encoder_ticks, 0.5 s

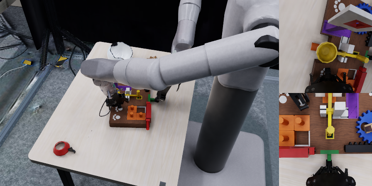R joints 53 18 -112 -94 114 -1 -61, 299 -19 19, 35 8 -93, 22 -98 0, 0. L joints -68 11 109 -40 -55 43 -49, 451 75 40, -16 -26 -95, -85 -45 27, 0. Camera 167 853 984, 17 -67 -72, -97 -24 0
2648,2254,768,976,3350,2033,1351,0,1278,2178,3286,1592,1424,2533,1494,0

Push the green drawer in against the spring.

2646,2258,763,964,3342,2020,1343,0,1280,2177,3287,1590,1426,2534,1497,0
